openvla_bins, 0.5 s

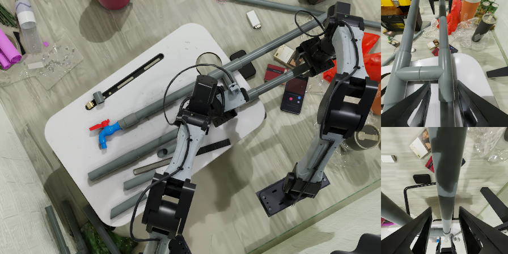R 339 -183 1293, -28 27 92, 45 89 -12, 51. L 123 -75 1264, 61 -22 76, 45 89 -10, 49. Camera 1285, 0 -14 -99

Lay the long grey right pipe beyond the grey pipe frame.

128 129 134 128 128 128 131 128 129 135 128 128 129 126
